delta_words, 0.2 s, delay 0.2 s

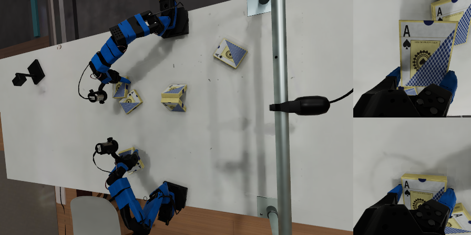R -509 628 95, -26 95 -17, 97 24 -8, 66. L -396 563 -184, -21 95 24, -92 -11 -36, 65. Camera 645, -36 93 -7, 93 36 0

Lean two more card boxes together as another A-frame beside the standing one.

R left 1 up 14 near 1 tipaway 1 tipright 1 close 41 L close 41
